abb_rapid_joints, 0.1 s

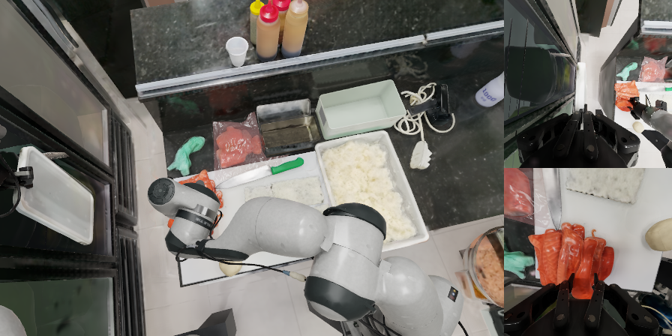R joints 38 39 14 -94 -12 133 143, 452 224 88, 2 1 -100, -100 -5 -2, 46. L joints 22 -3 2 -101 -4 105 24, 535 525 453, 15 0 -99, 0 -100 0, 5. Camera 216 50 1144, 31 -8 -95, -24 -97 0
T_ROB_R: MoveAbsJ [38.0,38.8,13.6,-93.7,-12.0,132.5,143.0], vmax, fine, tool0;
T_ROB_R: g_MoveTo 46.0;
T_ROB_L: MoveAbsJ [22.0,-3.4,2.1,-100.8,-3.6,105.2,24.3], vmax, fine, tool0;
T_ROB_L: g_MoveTo 4.5;

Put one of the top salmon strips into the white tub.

T_ROB_R: MoveAbsJ [32.4,29.8,14.3,-104.2,-9.7,133.0,138.1], vmax, fine, tool0;
T_ROB_R: g_MoveTo 45.7;
T_ROB_L: g_MoveTo 0.4;
